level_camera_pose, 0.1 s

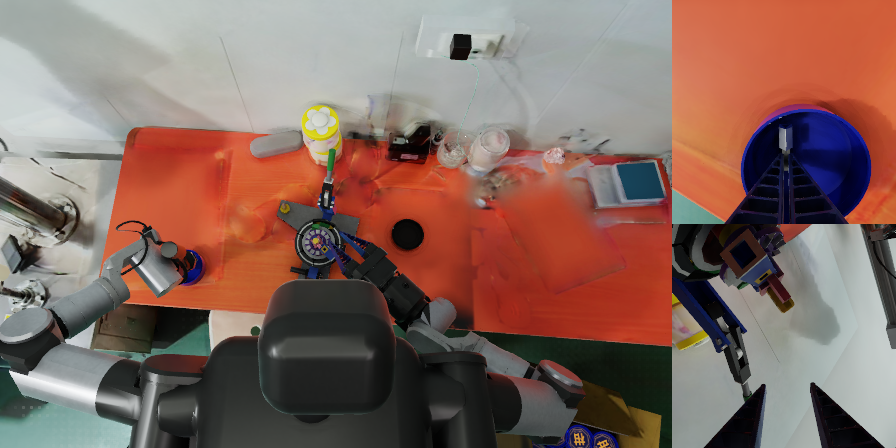R 3 1010 290, -74 7 67, -64 -40 -65, 40. L -425 1222 265, -14 96 22, 84 -1 55, 6. Camera 1244, 0 95 31, 100 0 0
R501753323426507567436460435040 L394806316486596522584499555006

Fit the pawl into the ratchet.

R501753322426507567436460435040 L394802316486596522584499555000
